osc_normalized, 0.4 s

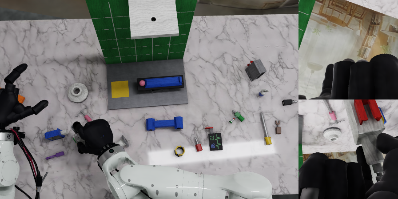R 342 193 143, -6 76 -65, -100 -8 0, 22, tips -14 -141 196, -3 -163 188, -30 -137 94, -13 -136 82, 2 -128 80. L 459 307 267, 50 -72 -48, 86 49 16, 95, tips -78 105 188, -69 223 185, -29 139 85, -18 136 76, 1 130 70. Camera 165 -24 1124, 29 0 -96, -2 -100 0

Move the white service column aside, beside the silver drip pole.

[0.002, 0.005, -0.067, 0.002, 0.014, -0.021, 1.00, 0.000, 0.000, 0.000, 0.000, 0.000, 0.000, 0.000, 0.000, 0.000, 0.000, 0.000, 0.000, 0.000, 0.000, 0.000, 0.000, 0.000, 0.000, 0.000, 0.000, 0.000, -1.00, 0.000, 0.000, 0.000, 0.000, 0.000, 0.000, 0.000, 0.000, 0.000, 0.000, 0.000, 0.000, 0.000, 0.000, 0.000]
